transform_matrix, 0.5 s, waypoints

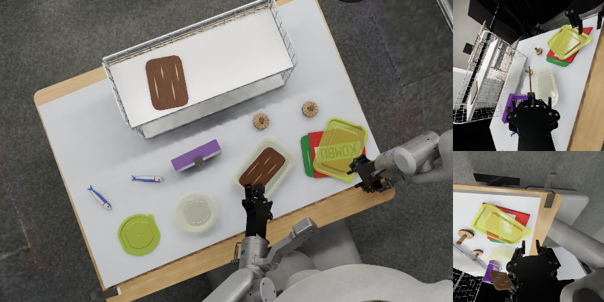R 197 -221 74, -5 29 -96, -99 -10 3, 29. L 262 12 133, 74 -42 -53, -67 -36 -65, 4. Camera 285 88 1378, 7 -3 -100, -38 -92 0
right matrix: 0.086 -0.995 -0.053 0.197 -0.953 -0.097 0.287 -0.221 -0.290 0.026 -0.957 0.074; gripper: 0.029
left matrix: -0.082 -0.669 0.739 0.262 -0.835 -0.359 -0.418 0.012 0.545 -0.651 -0.529 0.133; gripper: 0.004

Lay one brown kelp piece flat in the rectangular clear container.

right matrix: 0.094 -0.994 -0.051 0.197 -0.953 -0.105 0.285 -0.221 -0.289 0.021 -0.957 0.074
left matrix: 0.022 -0.715 0.698 0.274 -0.827 -0.406 -0.390 0.010 0.562 -0.569 -0.601 0.128; gripper: 0.000
